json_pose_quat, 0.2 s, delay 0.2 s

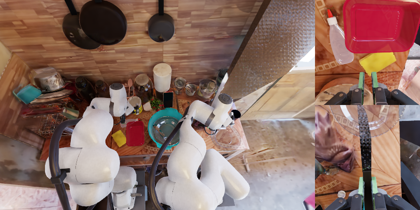R 306 -309 197, 1 -3 -100, -99 14 -1, 15. L 384 266 171, -16 8 -98, -98 -12 15, 16. Camera -91 28 1210, 49 0 -87, -5 -100 -2
{"right": {"position": [0.306, -0.309, 0.197], "rotation": [0.007, 0.656, -0.754, 0.012], "gripper": 0.015}, "left": {"position": [0.384, 0.266, 0.171], "rotation": [0.021, 0.742, -0.664, -0.086], "gripper": 0.016}}

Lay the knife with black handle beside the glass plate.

{"right": {"position": [0.308, -0.368, 0.167], "rotation": [0.003, 0.733, -0.680, 0.002], "gripper": 0.000}, "left": {"position": [0.363, 0.219, 0.185], "rotation": [0.034, 0.678, -0.726, -0.109], "gripper": 0.017}}
